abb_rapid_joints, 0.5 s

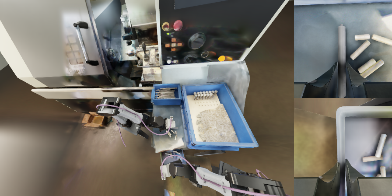R joints 108 113 44 14 -2 -18, -113 -37 -57, -21 53 -82, 82 55 15, 7. L joints -74 89 26 24 -5 -4, 109 69 20, 30 -72 -62, -92 -39 0, 12. Camera -51 -5 805, 37 39 -84, 43 -88 -22
T_ROB_R: MoveAbsJ [107.9,113.5,44.3,14.1,-1.8,-17.6], vmax, fine, tool0;
T_ROB_R: g_MoveTo 7.0;
T_ROB_L: MoveAbsJ [-73.8,89.0,26.1,23.9,-5.4,-4.2], vmax, fine, tool0;
T_ROB_L: g_MoveTo 12.3;

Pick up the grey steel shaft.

T_ROB_R: g_MoveTo 0.0;
T_ROB_L: MoveAbsJ [-70.7,91.4,30.0,22.4,0.7,0.7], vmax, fine, tool0;
T_ROB_L: g_MoveTo 0.0;
